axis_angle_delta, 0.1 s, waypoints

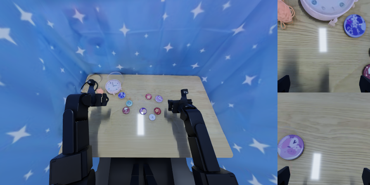R 450 -212 100, 74 2 -67, 4 -100 1, 82. L 451 250 124, 44 -15 -88, -5 -99 14, 80. Base. Camera 218 27 612, 50 -1 -87, -1 -100 1

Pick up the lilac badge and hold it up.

right position: 0.9 3.8 -1.3; rotation: -0.04 0.98 0.21 7.3; gripper: 8.3
left position: 0.6 -1.9 0.7; rotation: -0.73 -0.65 -0.20 9.4; gripper: 8.0
base: 0.0 0.0 0.0
